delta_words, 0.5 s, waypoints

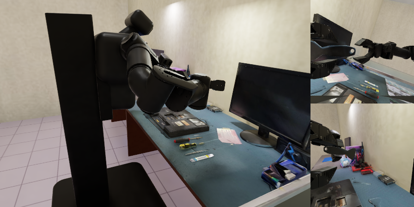R 197 251 1072, 5 21 98, -9 98 -20, 56. L 179 255 1203, 51 10 -86, -32 95 -8, 43. Camera 500, 0 32 95, 100 0 0

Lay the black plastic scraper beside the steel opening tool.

R left 3 up 22 away 34 tipaway 8 tipleft 4 open 1 L right 27 up 21 near 26 tipnear 1 cw 9 tipright 10 close 43
